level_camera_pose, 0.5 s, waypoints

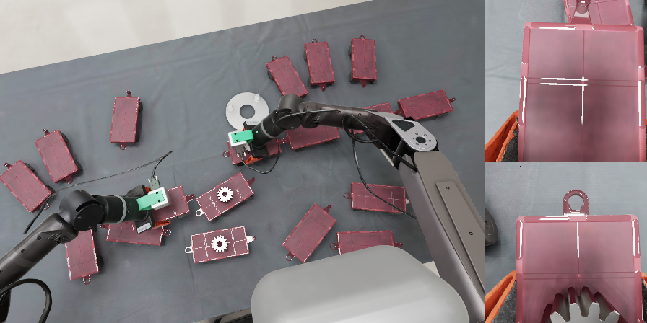R 8 886 306, -48 87 -12, -24 0 97, 75. L -215 826 122, 46 87 15, 34 -2 -94, 75. Camera 923, 0 96 29, 100 0 0
R502722326452587488476500597075 L446706280546587515534498406075

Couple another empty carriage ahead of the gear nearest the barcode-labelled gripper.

R502722326452587488476500597062 L457712311548587512525499403061
